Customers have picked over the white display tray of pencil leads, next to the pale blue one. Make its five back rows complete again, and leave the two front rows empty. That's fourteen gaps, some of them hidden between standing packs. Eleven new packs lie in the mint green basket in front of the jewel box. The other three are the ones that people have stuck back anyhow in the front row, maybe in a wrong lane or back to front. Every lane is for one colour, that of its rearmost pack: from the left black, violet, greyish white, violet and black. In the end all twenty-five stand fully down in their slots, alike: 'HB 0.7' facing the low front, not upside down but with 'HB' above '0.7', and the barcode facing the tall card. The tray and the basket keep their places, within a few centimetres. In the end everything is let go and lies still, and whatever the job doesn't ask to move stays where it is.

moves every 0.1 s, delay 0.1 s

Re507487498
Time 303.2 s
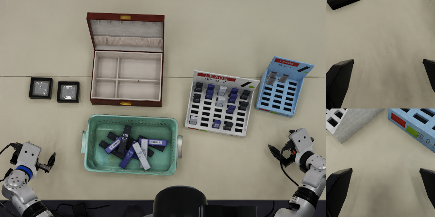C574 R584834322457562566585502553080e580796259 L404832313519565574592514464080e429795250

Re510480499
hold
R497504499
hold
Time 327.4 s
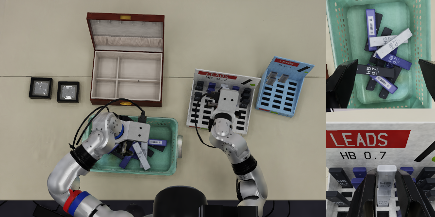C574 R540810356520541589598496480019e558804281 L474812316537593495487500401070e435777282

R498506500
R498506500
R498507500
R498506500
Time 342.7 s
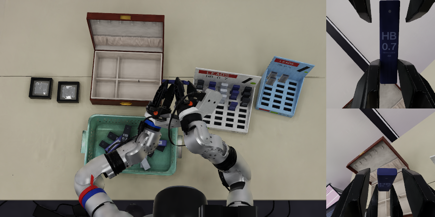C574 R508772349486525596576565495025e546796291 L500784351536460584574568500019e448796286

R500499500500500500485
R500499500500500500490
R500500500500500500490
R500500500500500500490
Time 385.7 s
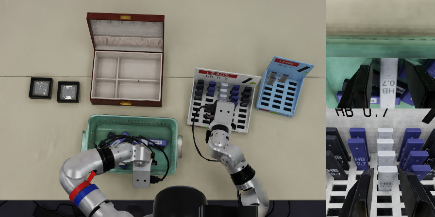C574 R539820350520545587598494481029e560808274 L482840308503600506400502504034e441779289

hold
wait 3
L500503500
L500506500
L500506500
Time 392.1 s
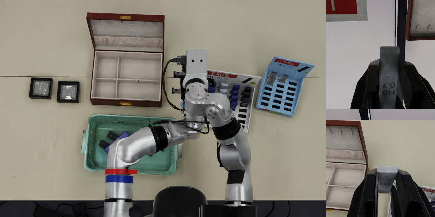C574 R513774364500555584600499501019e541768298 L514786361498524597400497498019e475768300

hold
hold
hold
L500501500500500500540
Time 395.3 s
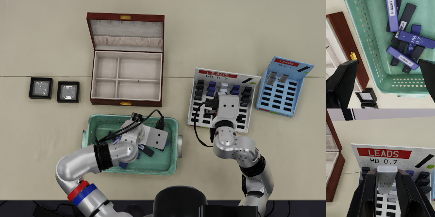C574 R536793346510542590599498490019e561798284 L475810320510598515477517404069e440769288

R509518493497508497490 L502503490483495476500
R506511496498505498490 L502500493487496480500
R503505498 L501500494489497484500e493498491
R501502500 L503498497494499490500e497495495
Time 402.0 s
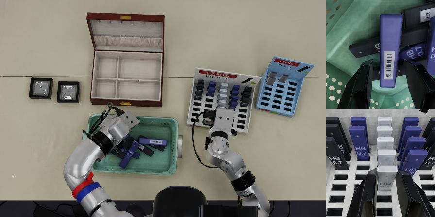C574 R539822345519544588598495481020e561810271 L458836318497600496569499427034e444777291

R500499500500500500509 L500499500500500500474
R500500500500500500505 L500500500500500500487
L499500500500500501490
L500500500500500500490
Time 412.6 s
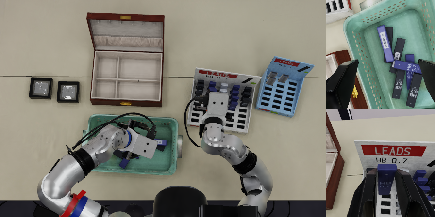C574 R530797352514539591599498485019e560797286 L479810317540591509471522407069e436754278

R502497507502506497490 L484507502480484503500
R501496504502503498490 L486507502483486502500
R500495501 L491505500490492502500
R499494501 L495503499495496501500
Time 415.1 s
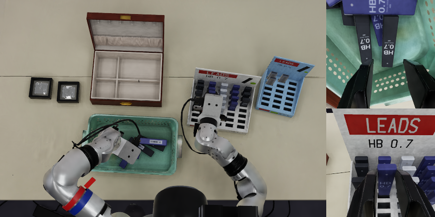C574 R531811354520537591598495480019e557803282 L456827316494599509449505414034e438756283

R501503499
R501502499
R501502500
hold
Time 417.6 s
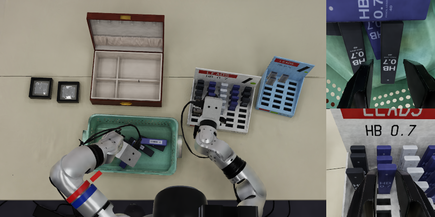C574 R531817354521537591598495480019e557805280 L456837316490599509448503414034e441761287

R500508501 L499502500
R500506500 L499502500
R499504500
R499502500
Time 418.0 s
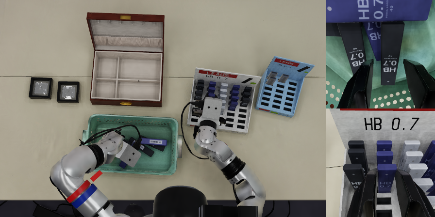C574 R531819354521537591598495480019e557806280 L456838316490599509448503414034e441762288

hold
hold
hold
R499500499499499500514 L500500500499500501474
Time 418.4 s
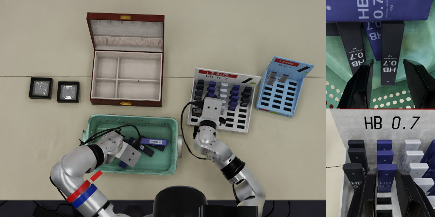C574 R531819354521537591598495480019e557806280 L456838316490599509449503414034e441762288

R500500500499499500509 L500500500499500501474
R500501500499500500505 L499500499500500501487
L499500500500500500490
L500500499500500500490
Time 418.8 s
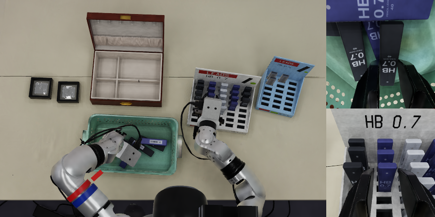C574 R531819354520537591598495480028e557806280 L456838316489599509448502414019e441762288

L500500500500500500490
hold
hold
R499489496 L500488500
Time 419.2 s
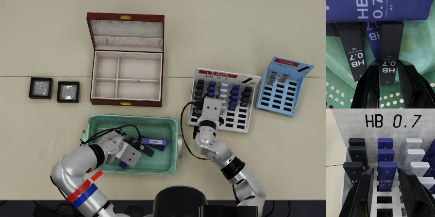C574 R531820354520537591598495480028e557805280 L456838316489599509448502414019e441761287

R499479492 L500476500
R496463496500500507500 L506461507503504505490
R496454502500501512500 L512454513505509510490
R495447510499503519510 L520452527510515520490
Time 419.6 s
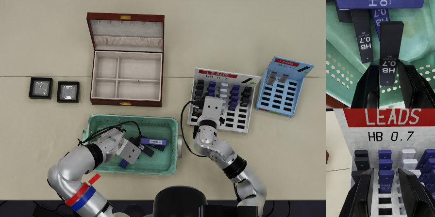C574 R530808354519538590598501479028e556802283 L457826319485598513445503417019e444755287

R495445514497504522510 L526453538514520526490
R494445517496504525506 L532455544518524529490
R496447517496504525500 L531453547520523527490e542488514
R499447514502501521500 L536455545520526524490e537491509
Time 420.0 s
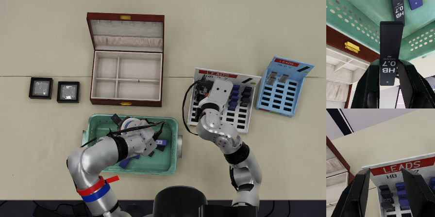C574 R528785360512542590593528475038e553793291 L470810332462584539423494437019e457748292

R501446512508500516500 L540455543520529522490
R504453504517496503500 L547458539521532519490
R506460497523493493500 L548461536521533517490
R495472490512492482500 L549463536525530513490
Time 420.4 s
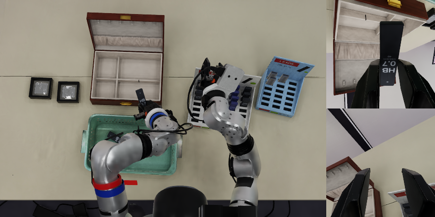C574 R529768362504527596590540484038e551784295 L487797344467562571406486468019e470746293

R479483486497491477500 L550462537530528509490
R472496486482493477500 L548463536536523503490
R474508489475495480500 L545462535539520499490
R478514493475497483500 L539466530537516496490e516528512
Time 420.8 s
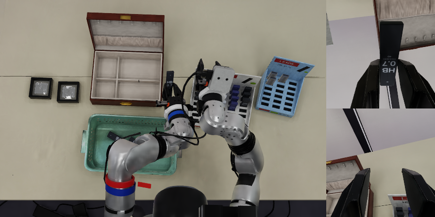C574 R521761357503536593598515491038e549776297 L505788354490530595401487494019e478749294

R482516496477498485500 L533466527535513495490e512531511
R490518506484499489500e477484501 L525469522529510495490
R496519514491500493500e483492500 L522470517524509497490
R503514513496502497500 L511478511515505498490
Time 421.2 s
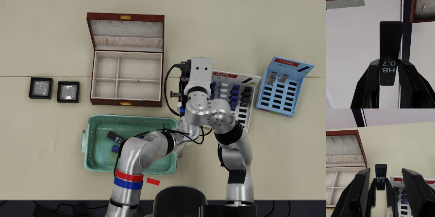C574 R514767358505554584600501493038e542768298 L516782361506499600400493505019e483758297

R506504507 L504485506509502499490
L500490502504500500490
L501493501503500500490
R500498500 L500494501
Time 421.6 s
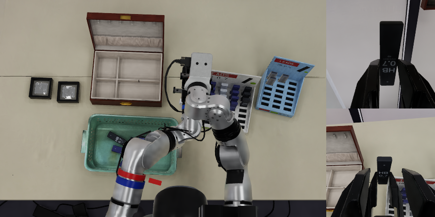C574 R516769360508555583600500491038e540767298 L517780361507494600400494507019e484761297

R499498500 L500493501
L500494501
L500495501
L500497501
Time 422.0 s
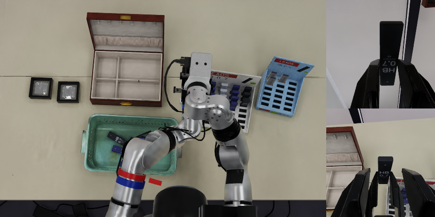C574 R516768360508555583600500491038e540767298 L517779362507492599400494507019e484761297

hold
hold
hold
hold
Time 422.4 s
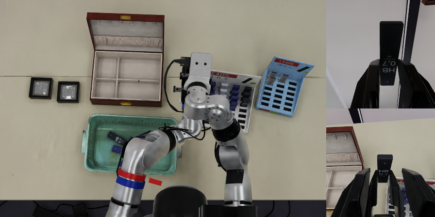C574 R515768360508555583600499491038e540767298 L517778362507491599400494507019e484760297

R500504507
R500509515500499501500
R501511518
R503511517
R504506511
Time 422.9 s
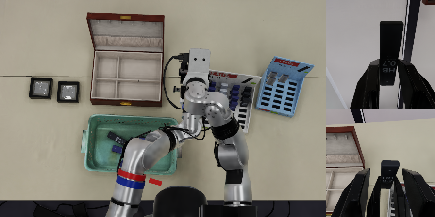C574 R515772365506555583600500493038e540766298 L517778362507491599400494507019e484760297

R503503505
R502500501501500500471
R501499501501500500471
R501499501501500501484
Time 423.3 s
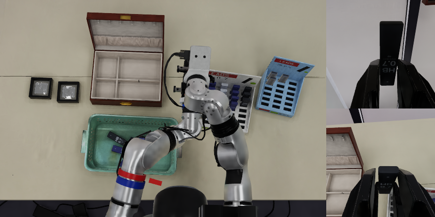C574 R515772366507555583600500492019e539765298 L517778362507491599400494506019e484760297

R501500501500500501491
R501500500500500501491
R501500500500500500491
L500500499500500500540
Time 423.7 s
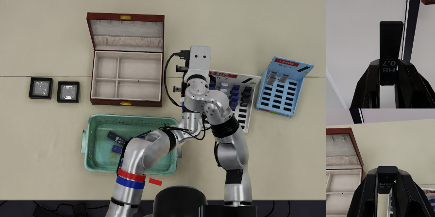C574 R515772366506555584600500492019e540765298 L517778362507491599400494506019e484761297

L500501499500500500540
L500500500500500500540
L499499500500500500520
L499500500500500500507
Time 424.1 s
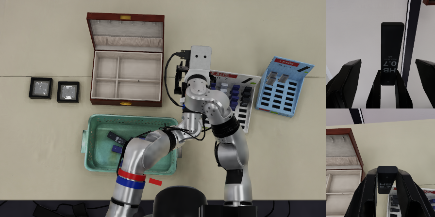C574 R515772366506554584600500492019e540765298 L517778362508491599400494507069e484760297

hold
L499498501
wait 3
L498502486498499499500
L496505473497498498500
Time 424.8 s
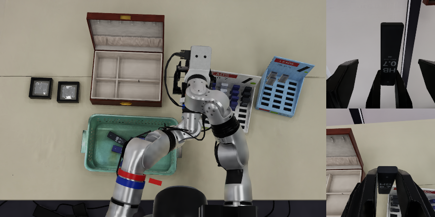C574 R515772366506554584600500492019e540765298 L517778361507491599400494506069e484759297

R502495506503498498490 L490513468488494490500
R504489513507496496490 L483521472480489482500
R511478510515492491490 L477524475473485476500
R515469502522488488490 L478526474470485474500
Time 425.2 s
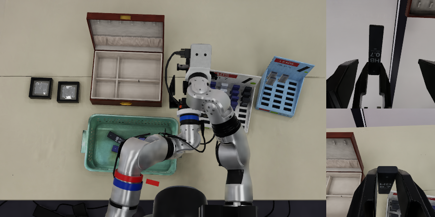C574 R517769369505548588600497497019e543765298 L510782352495510599401511494069e480755297

R513461495528483485490 L479526472470485473500
R508457492529480483490 L482527471470485472500
R507459489531480485490 L483528470469485473500
R508462487532480488490 L483526470469486472500
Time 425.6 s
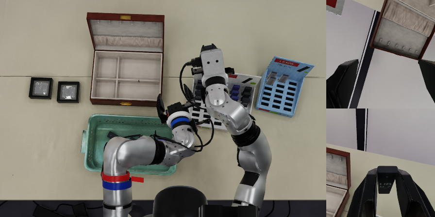C574 R524757367491517598596476513019e557769294 L500789344482547586413533464069e470754297

R503477479533480498490 L485524469470487472500
R500486472534479508490 L486523469470487472500
R494504464528483519490 L488522469471488473500e468508492
R496508459524488526490 L488520469471487472500e467509489
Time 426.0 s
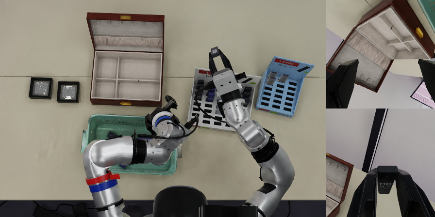C574 R526760359470486594593473525019e569780286 L489798336487580559437539433069e457757295

R495520469506502521490 L489520469471488472500
R496528481490513513490 L489520469471488472500
R496537492477519505490 L490517471473488472500
R496552498468520501490 L491514473474488472500
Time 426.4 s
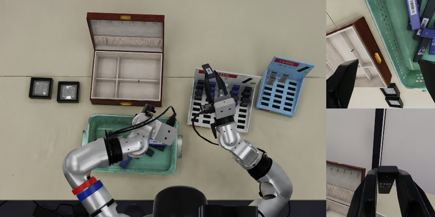C574 R523771351483486597598493517019e568792282 L480806326505597525465525410069e445762290

R497552499468521500490 L493511476477490474500
R498552499468521500490 L495508479480491476500
R501548500471519499490 L498505484485494481500
R502542501474517499490 L499503487488495484500
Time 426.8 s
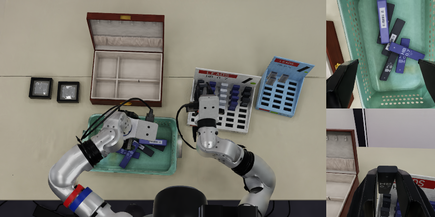C574 R521787351505523597600497495019e559794288 L474812320528596501485506401069e437767285

R502534500479514499490 L503500492493499490500
R501527500483511500490 L505498495497501494500
R502516500490507500490 L507497497500502497500
R502507501495503500490e492504500 L507498497500502497500e500496500
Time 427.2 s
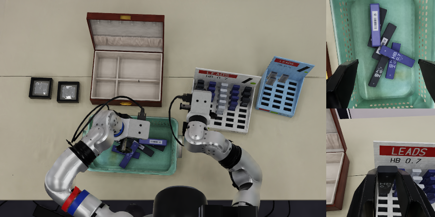C574 R521797351518542589598494483019e552795290 L473813318534594497489501401069e435768283

R501502501 L506498497500502498500
R502500501 L505499497499502498500
R504499502 L504500498
R502500501 L503499499
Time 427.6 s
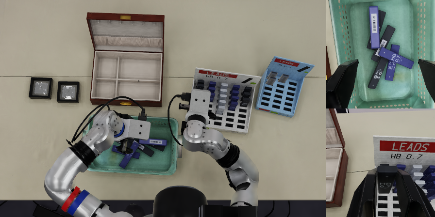C574 R520797351518544588598493483019e551796290 L474812318535593496488500401069e435767283

L502499499
hold
hold
hold
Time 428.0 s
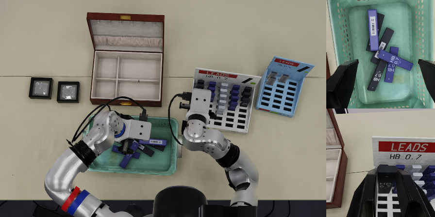C574 R521797351518544588598494482019e551796290 L475812317536593495487500401069e435767283

hold
R500511501 L499502499502507501464
R501522501500501501490 L498504498503514502464
R500532502 L496507496505523504478
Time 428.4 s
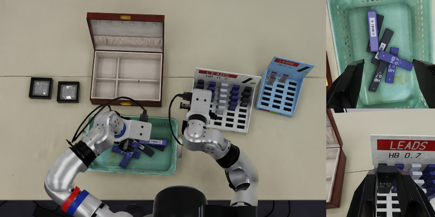C574 R522801351520545587598494481019e551798289 L475812317536593494480502402038e435767283

R499535503 L493510495506528505500
R499529503 L493512494507534505500
R498522503 L493513493508537506500
R497511502 L493514493508539506500
